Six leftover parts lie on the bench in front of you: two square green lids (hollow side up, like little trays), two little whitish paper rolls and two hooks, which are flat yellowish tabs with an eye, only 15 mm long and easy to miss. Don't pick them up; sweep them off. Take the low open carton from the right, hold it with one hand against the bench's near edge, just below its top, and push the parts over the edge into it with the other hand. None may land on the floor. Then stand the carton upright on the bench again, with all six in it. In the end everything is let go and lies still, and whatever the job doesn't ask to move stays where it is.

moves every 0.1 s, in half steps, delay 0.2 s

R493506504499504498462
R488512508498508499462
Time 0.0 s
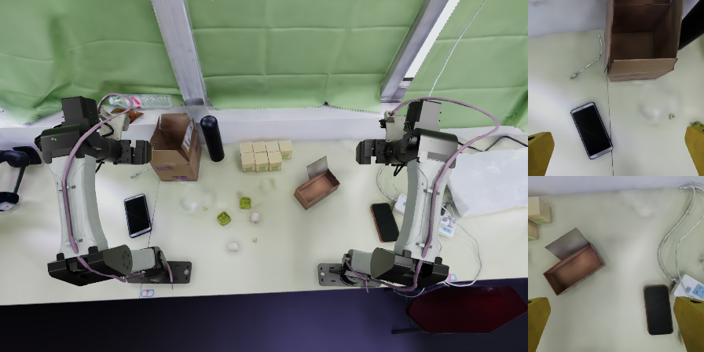C562 R585664354498588548600502500095 L409665354501588547600499500094

R470526519495518495478
R459534530494528493500
R440554546490544488500
R434568556489560484500
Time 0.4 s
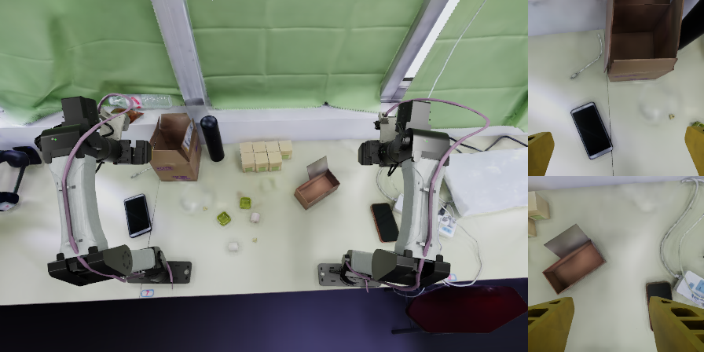C562 R582667354501589545600500499057 L409665354501588547600499500094

R426578564488574480500
R427580566490582478500
R429580565494582479500
R428574563498578478500
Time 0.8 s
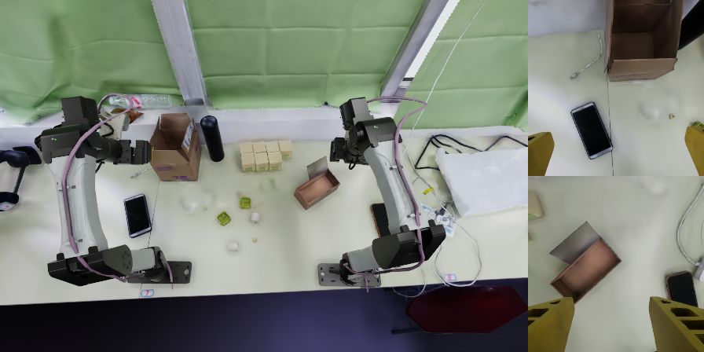C562 R566680361515593532598490482057 L409665354501588547600499500094

R431574552501568481500
R430576548502558483500
R444568536502546485500
R454556529501538487500
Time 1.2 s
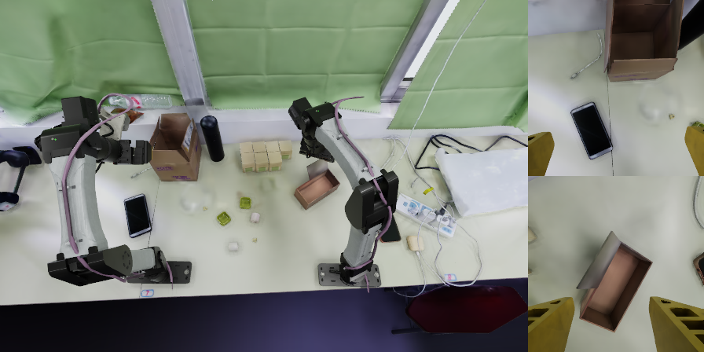C562 R550696373533593519586479454057 L409665354501588547600499500094

R472534518501528489500
R486518508501520489500
R499502498502512491500
R507496494500508492500
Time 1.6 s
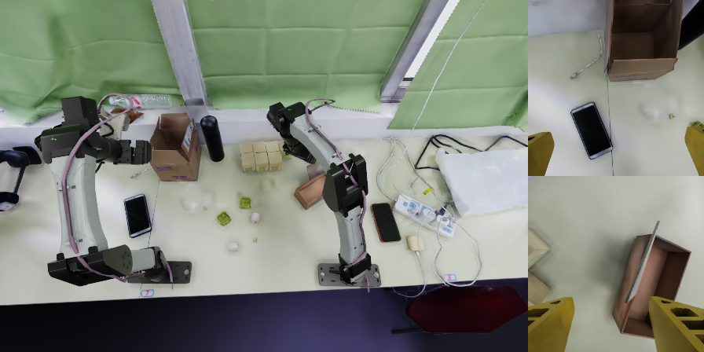C562 R541707379538592512577476441057 L409665354501588547600499500094

R509494495500504492500
R509494495500504492500
R509494495500502492500
R509494495499502490500
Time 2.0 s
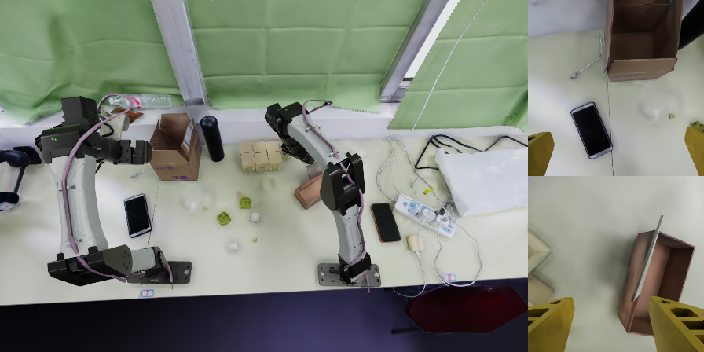C562 R540708379539591511575476438057 L409665354501588547600499500094

R507496496498500492500
R504498499498500494500
hold
hold
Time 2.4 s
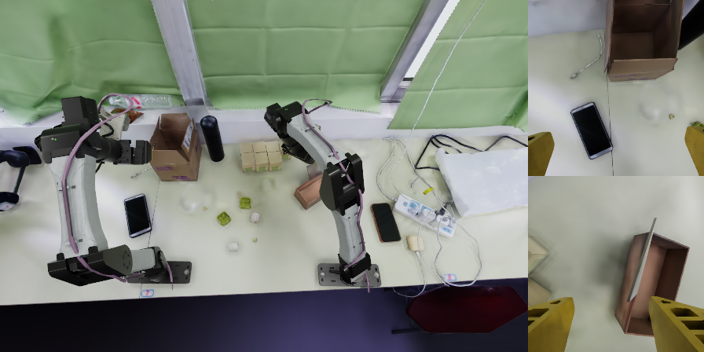C562 R541707379541590511574474438057 L409665354501588547600499500094

hold
hold
hold
R503508497499504498491
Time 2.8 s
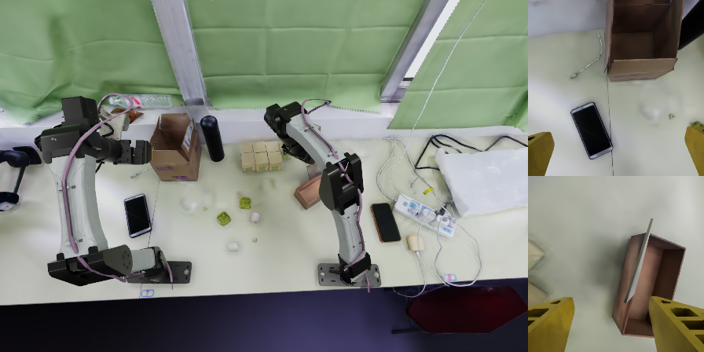C562 R542707379543590510573472438057 L409665354501588547600499500094

R510514493497508497491
R525536487492516492495
R540554479486524487500
R549570474481530484492
R555574474481534483492
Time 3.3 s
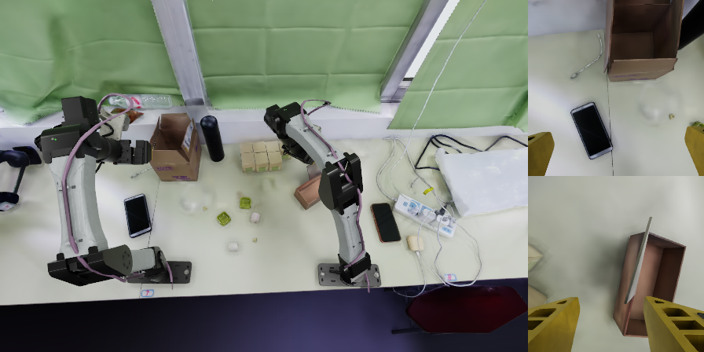C562 R542709378544589509571471435049 L409665354501588547600499500094

R549558480486530485495
R541540482489524489500
R527520486492514492491
R519508486495508495491
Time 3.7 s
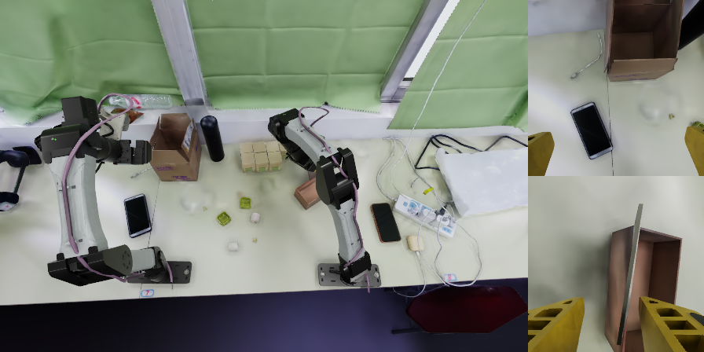C562 R548719376551586495559461429041 L409665354501588547600499500094

R515504487495506495485
R516504489495504495489
R516504489495504497484
R514506490495504497489
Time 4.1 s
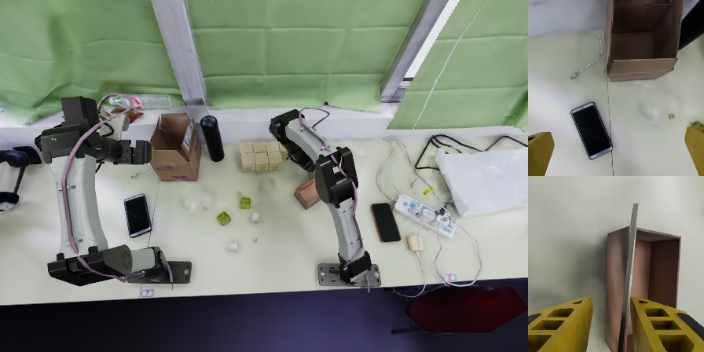C562 R549720375552585493556460427026 L409665354501588547600499500094

R512506490495504497482
R509502495498502499487
R501504502501500502495
R495508505
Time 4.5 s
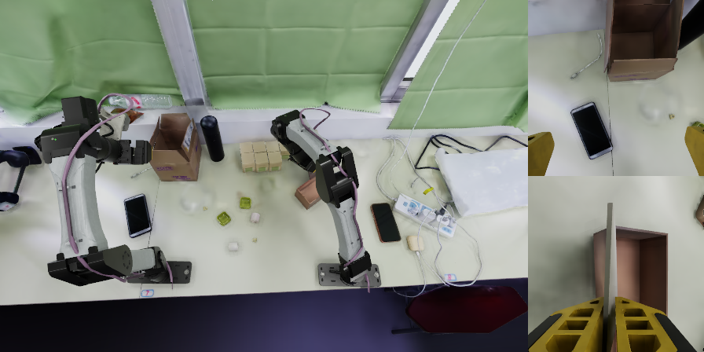C562 R551720373555583489554456428006 L409665354501588547600499500094

R495508505
R495508505
R493508506504502505496
R493508506504502505496
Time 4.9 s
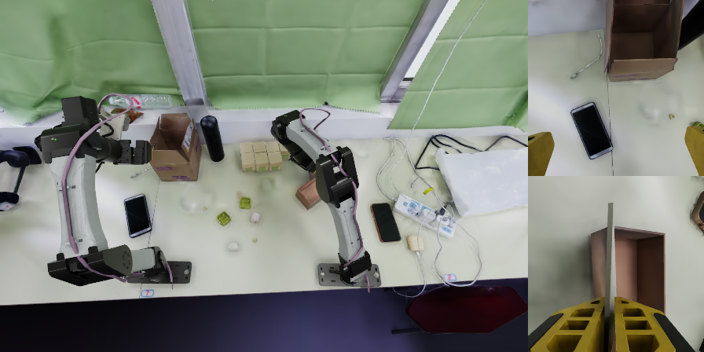C562 R552720373555582489553455429005 L409665354501588547600499500094

R493508506504502505496
R493508506504502505496
R493500506504496505496
R491494505504492505496
R484474500503478503496
R477452498505466505496
R460428490507448504496
R447406481509432502496
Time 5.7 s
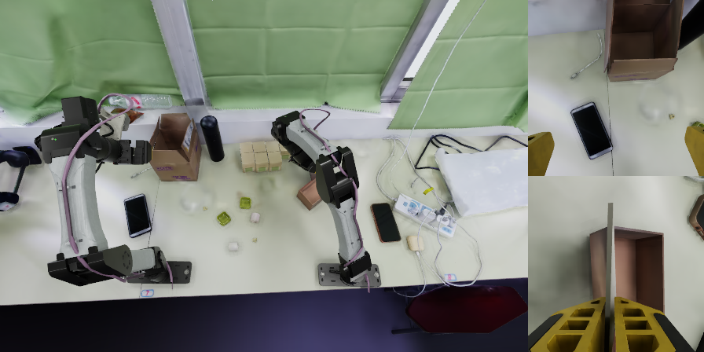C562 R552720372557582490555453431005 L409665354501588547600499500094

R425402461510424497497
R412412445509422493497
R395438427506424492497
R383458416506426492497
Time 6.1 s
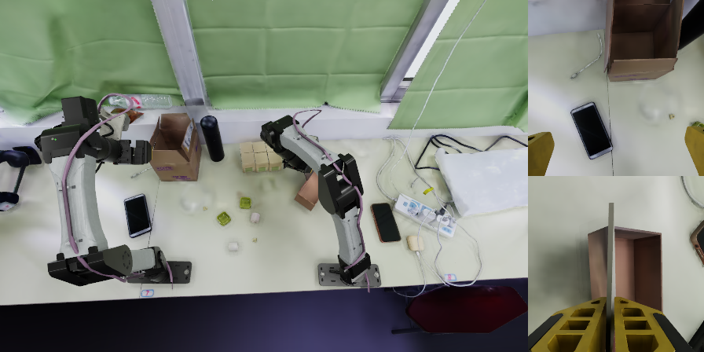C562 R543711368555583508574456450005 L409665354501588547600499500094

R375468408506428492497
R372468407509430493497
R378464403509430495497
R385464399509430495497
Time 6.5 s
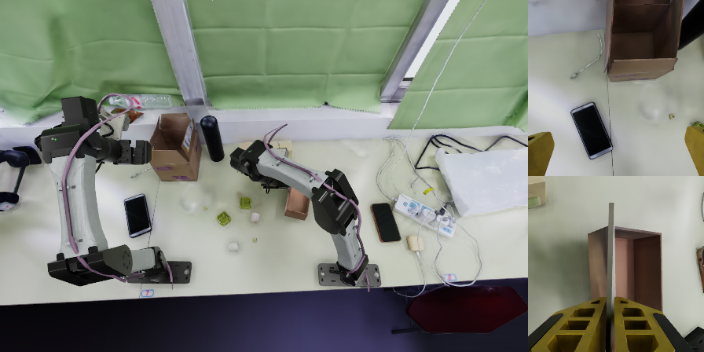C562 R522709353551581529586453482005 L409665354501588547600499500094

R395466390509430495497
R400466385509428495497
R410468378509426495497
R419468371509426495497
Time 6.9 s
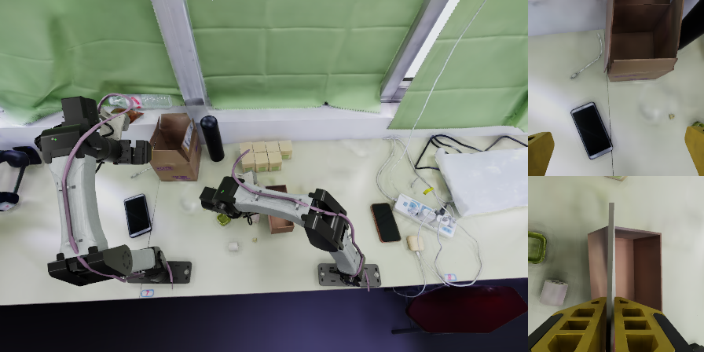C562 R502708335538580547586451514005 L409665354501588547600499500094

R435470364509426495497 L507506496498500501460
R446470357509426495497 L516514491494500500460
R461470351509426495497 L538532479487498499460
R467464349508426498497 L555546466481496499467
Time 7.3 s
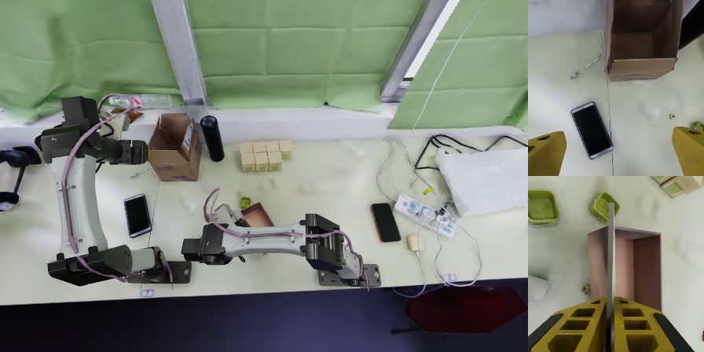C562 R489709311520578560572447545005 L409666354501588547600499500066

R480464346506428500497 L577566450473492499476
R488462346506430500497 L589576438466488499492
R494464344506430500497 L597588430462484498500
R494464342506430500497 L598592427459480501500
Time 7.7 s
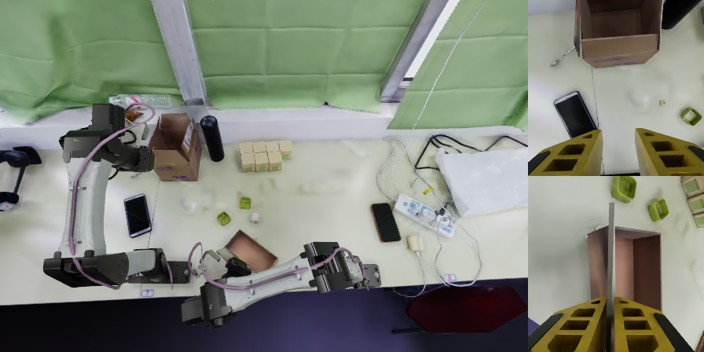C562 R484709285499577564548444568005 L421674349503593536600499496023

R492470343504432501497 L596594426459476501500
R488474344504432501497 L596594428459474501500
R485510371504442501497 L597598432457474504500
R486542398506452500497 L602598434457474502500
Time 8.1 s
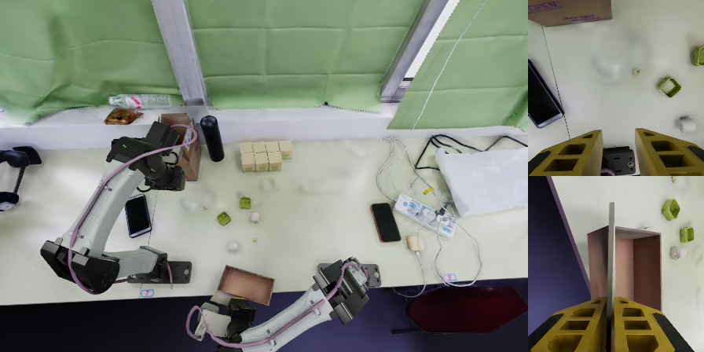C562 R485708258478577560519443580005 L439689338503599516600498495023

R486576444506468500497 L607600437461476501500
R487598475505480503497 L609602437462476498500
R485608492504488505497 L605606438466478497500
R481608493500492508497 L604606440468480496500
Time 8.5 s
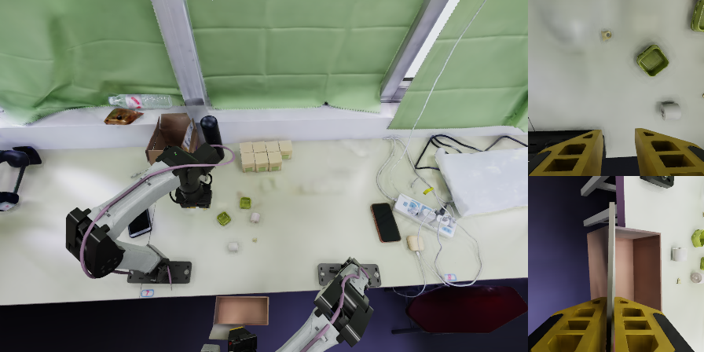C562 R485717243467577554499442582005 L456706328499600495600501500023

R477584498499494511497 L590596450474482497500
R475564507497494511497 L579584457480484495500
R474534511497496511497 L556560470486486495500
R475518513499496511497 L539540477489488497500
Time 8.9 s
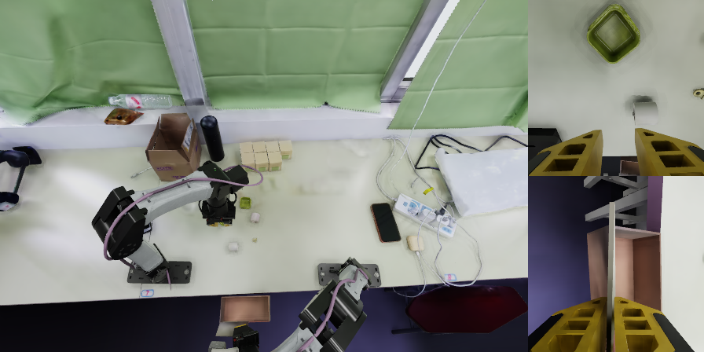C562 R486735245467577555496441581005 L471723319498598480600502504023

R478502504501496510497 L520520484491490498500
R485494504504496507497 L506510486492492502500
R488488503504496505497 L498506484493494504500
R490488503505496505497 L493506483491496507500
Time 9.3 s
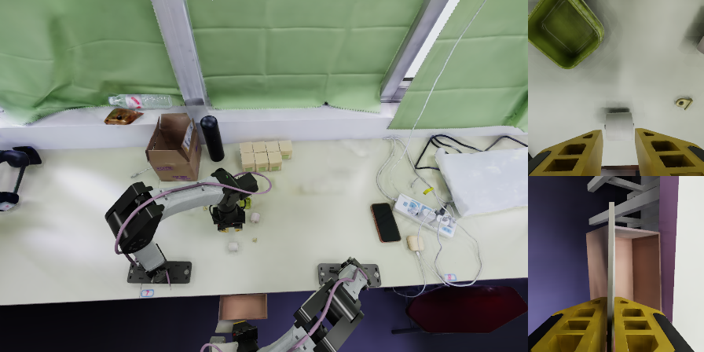C562 R485741246465577553497443582004 L477729317503597478600499508023

R492488502505496503497 L491506482491498507500
R492486502505496503497 L489506482491498507500
R492486502505498503497 L489504484491498507500
R492488502 L490502486493498506500
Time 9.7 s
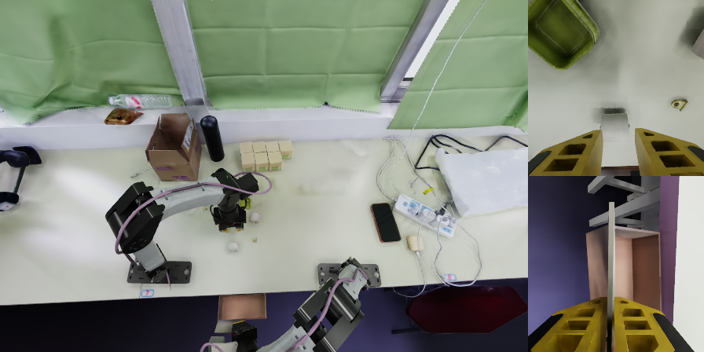C562 R484741246464577552497443582004 L478729317504597478600498509023

R492488502 L491500490495500505500
R492488502 L494498493
R494488502 L495500497
R497492503
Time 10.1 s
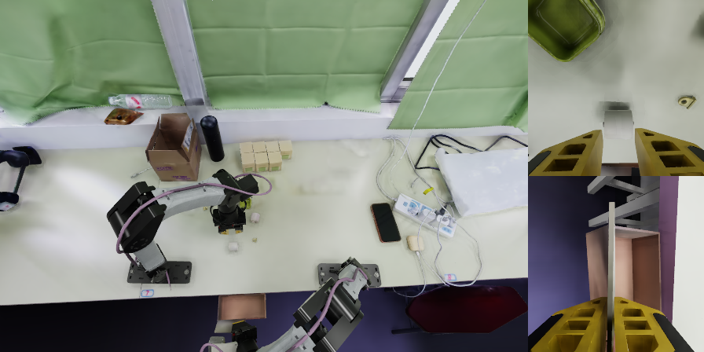C562 R484740246464577553497443582004 L477729316502597475599501510023

R501496502
R503498503
R503498503
R503498503
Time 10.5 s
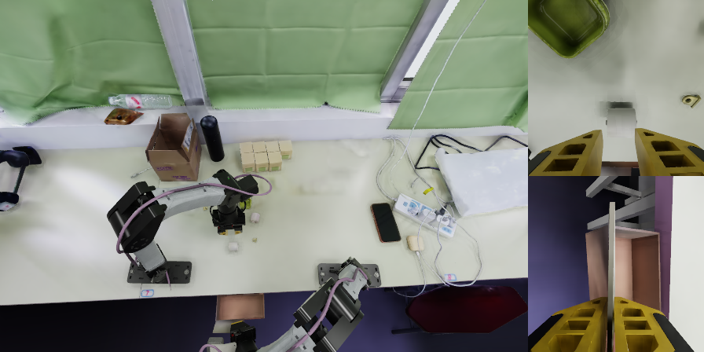C562 R483739246462576553498442581004 L477729315501597474599502510023

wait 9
L502506501504500499500
L502514501510500499500
L506534500521500500500
L510548499532500502500
L517544493535498499500
L523532494534496497500
L527512472527494493500
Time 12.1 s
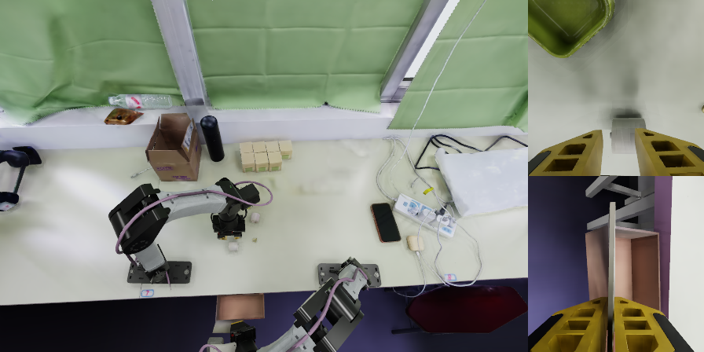C562 R483739246462576553498442581004 L476736312497598479600505507023

L529498448520492490500
L527490424516492489500
L525490412512490490500
L524492406508488492500
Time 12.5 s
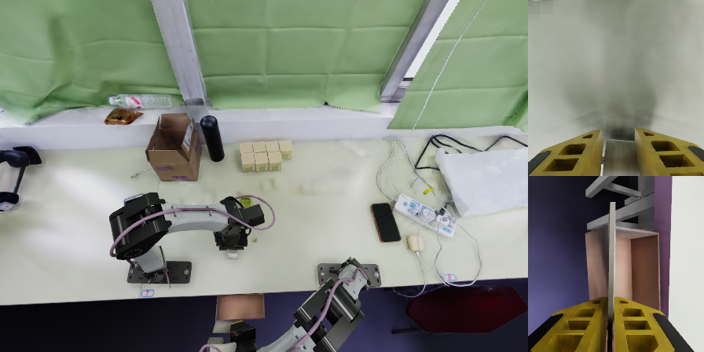C562 R483739246462576553498442581004 L477740304495599489600506504023

L523496404506486492500
L521496403506484492500
L522496400504484493500
L521494405504484491500
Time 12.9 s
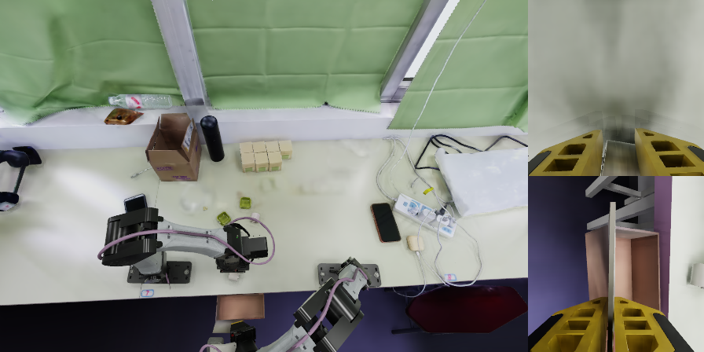C562 R483739246462576553498442581004 L479740286495600491600505502023

L522494409504482491500
L524492431502482491500
L526488451502484493500
L523478494500486492500
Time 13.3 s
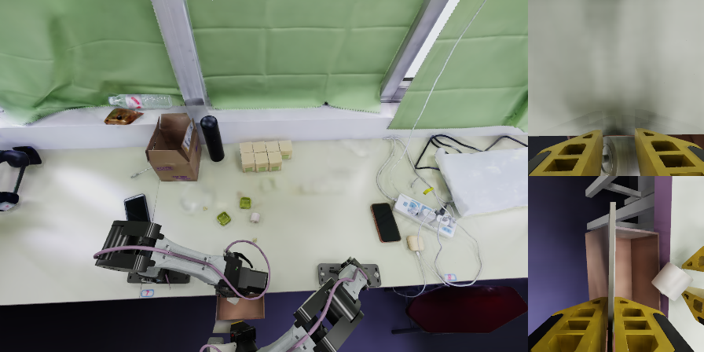C562 R483739246462576553497442581004 L479740270495600493600505503023

L515468523500488492500
L501454564496492495500
L492438591494496493500
L480444624492500494500
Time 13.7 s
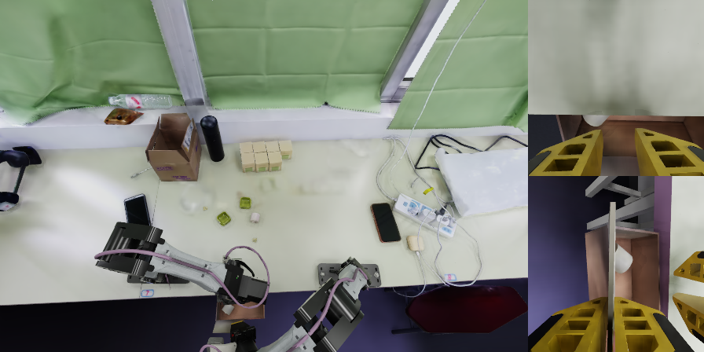C562 R483739246462576553497442581004 L481739268497600492600504509023

L470456637490508494500
L463474645487512497500
L461484644487518497500
L467486642486522494500
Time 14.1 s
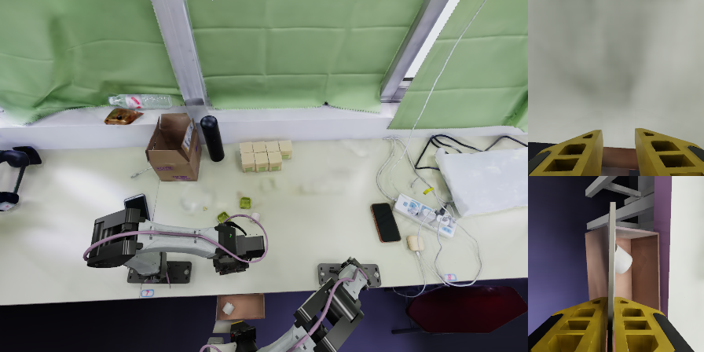C562 R483739246462576553497442581004 L478732290500599489598502518023

L474490644486522494500
L474490644488522493500
L474490644488522493500
L476490623490522493500
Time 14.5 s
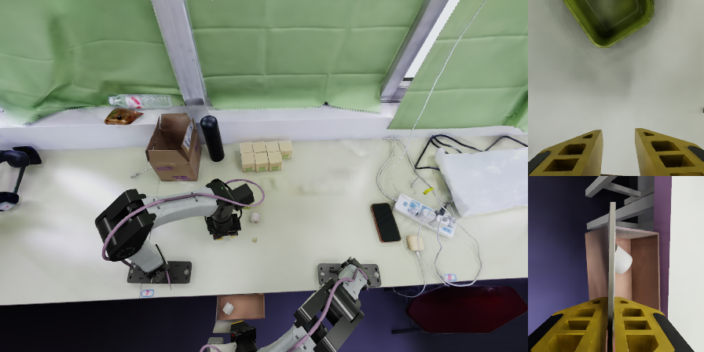C562 R483739246462576553498442581004 L472732316500598482598504520023

L477490606490520493500
L483490567492518494500
L489490542493514496500
L496490516495510497500
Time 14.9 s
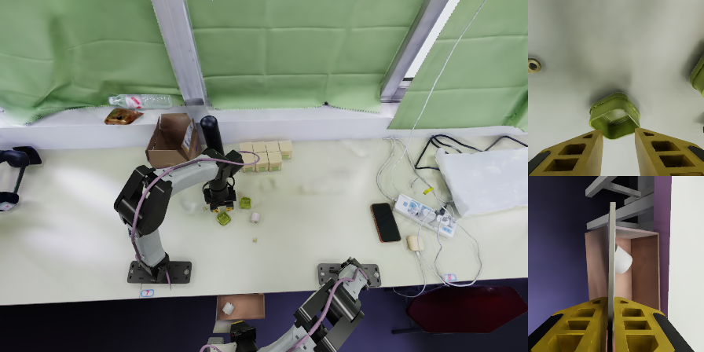C562 R483739246463576553498442581004 L468732338501597477599503516023

L499492504495506497500
L502492499
L502492501
L503492503
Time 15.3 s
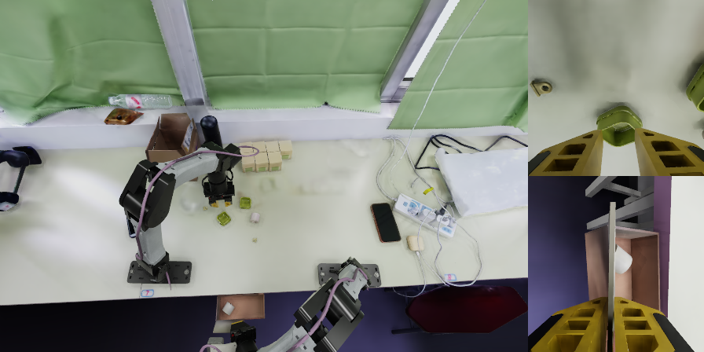C562 R483739246463576553498442581004 L467732341501597475599502511023

L504494505
L504494505
L501496504
hold
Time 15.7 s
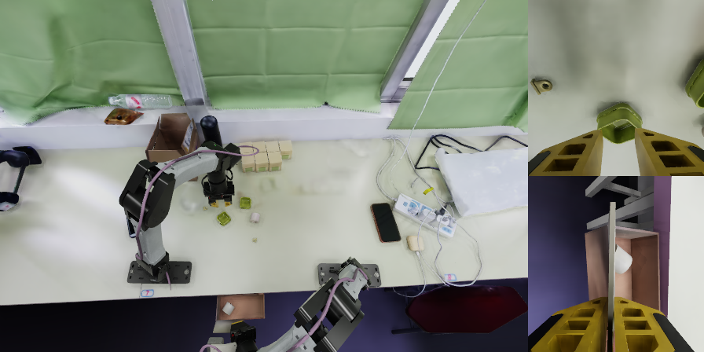C562 R483739246463576553498442581004 L467731341501597474599502511023

hold
hold
hold
L501506502504498501500
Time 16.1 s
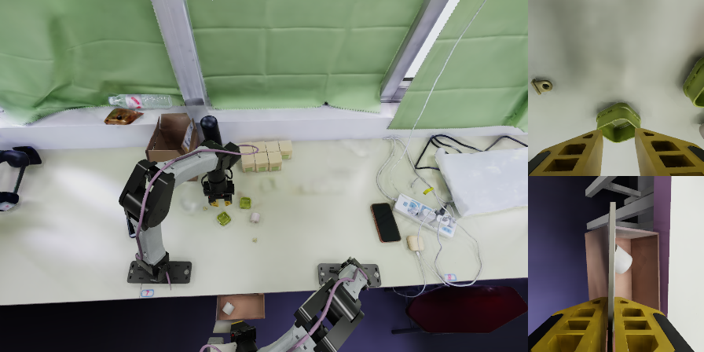C562 R483739246463576553498442581004 L467731341502596474599501511023

L499512502509496502500
L497526503519490503500
L493542504529482507500
L495538504535480505500
L505526509540480503500
L516510489535478501500
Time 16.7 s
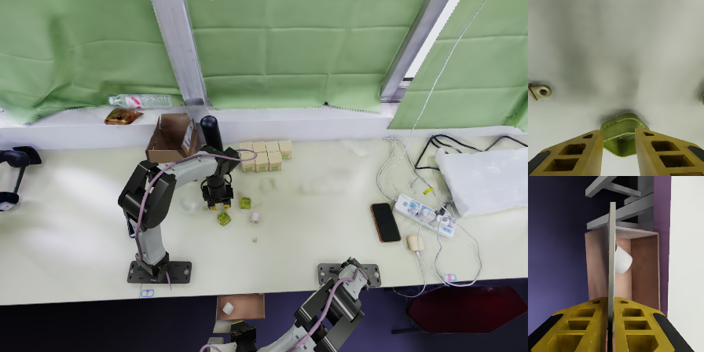C562 R483739246463576553498442581004 L465736339500597476599504515023

L519502466527474499500
L523498442520460499500
L526496428516446498500
L534496420512448499500
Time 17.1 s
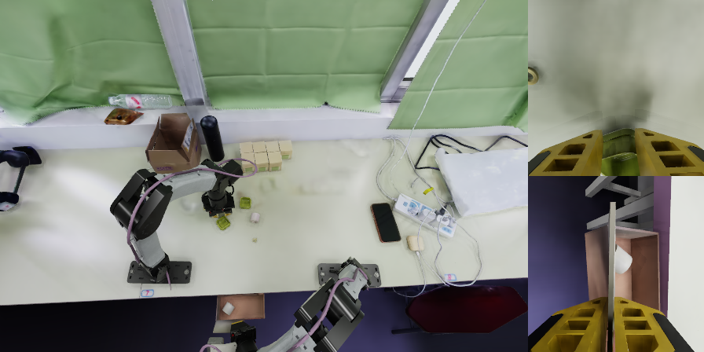C562 R483739246463576553498442581004 L466739333499599486597504523023

L545496417512452499500
L554496417510464497500
L555498414510472497500
L553496415507480496500
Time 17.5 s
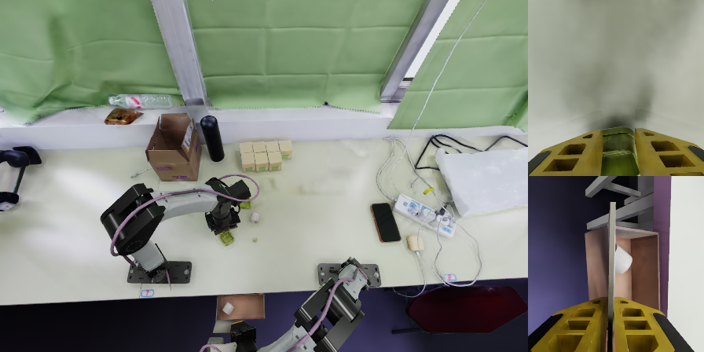C562 R483739246463576553498442581004 L472739318500599489592504539023

L553498413507484496500
L555498412507498496500
L559498413507510494500
L561498413505522495500
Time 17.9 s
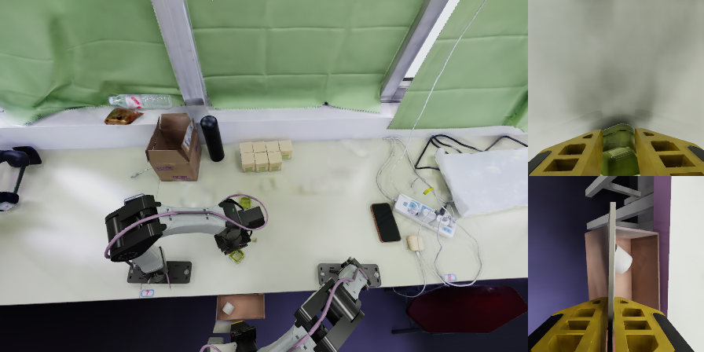C562 R483739246463576553498442581004 L480739302499600491591505541023

L559500413505530495500
L549502408505530495500
L540504404505526495500
L532502404505514496500
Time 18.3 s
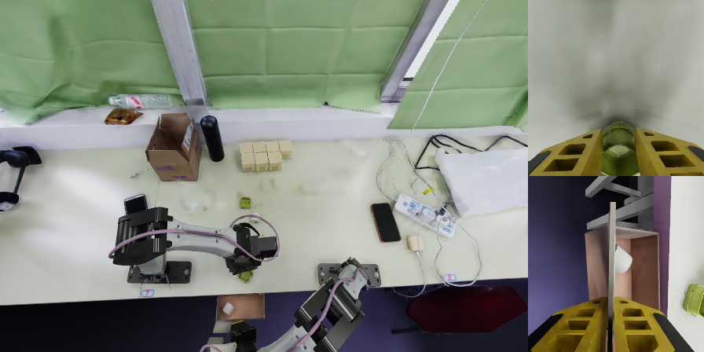C562 R483739246463576553498442581004 L488739287498600491597504525023

L529502409505502495500
L523498433505496495500
L517496458505492496500
L515484502512496497500
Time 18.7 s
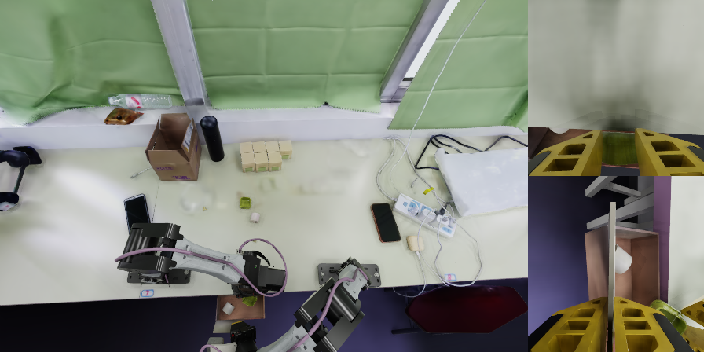C562 R483739246463576553497442581004 L493739270497600492599504512023

L512472534517500495500
L505458579528510496500
L502448612539518498500
L506450648548530495500
